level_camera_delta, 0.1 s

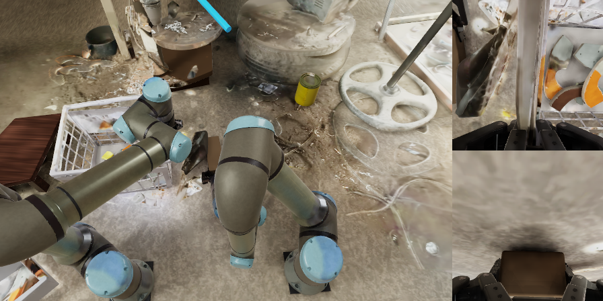R -66 1005 578, -14 55 82, -99 1 -17, 70. L -252 816 628, -14 96 24, -98 -10 -17, 5. Camera 1027, -2 83 55, 100 3 0

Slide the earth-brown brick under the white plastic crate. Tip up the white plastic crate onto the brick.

R500498500500500500460 L500500500500500500495
